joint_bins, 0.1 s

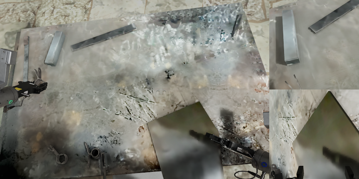R joints -10 116 -63 -132 133 -11 32, 223 -233 70, 51 63 -59, -21 -57 -79, 65. L joints -47 83 61 -95 -74 37 -13, 489 404 102, 57 -22 -79, -37 -93 0, 37. Camera 134 -9 820, 37 5 -93, -7 -99 -8

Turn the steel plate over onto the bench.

128 126 105 134 122 123 148 233 128 128 128 128 128 128 128 0
